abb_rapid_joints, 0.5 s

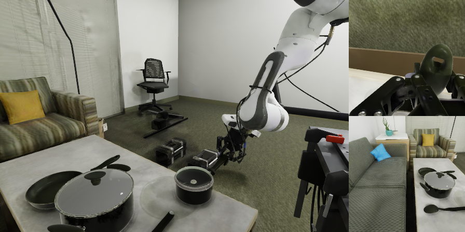R joints -59 78 16 -107 -19 195 -115, 458 -291 84, 36 4 -93, -90 28 -34, 32. Camera 291 480 516, 45 -85 -29, -88 -47 0
MoveAbsJ [-59.5,78.2,16.2,-107.1,-19.1,194.7,-114.5], vmax, fine, tool0;
g_MoveTo 32.2;

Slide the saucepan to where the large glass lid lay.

MoveAbsJ [-59.5,77.8,16.3,-107.4,-19.3,194.9,-114.3], vmax, fine, tool0;
g_MoveTo 0.4;
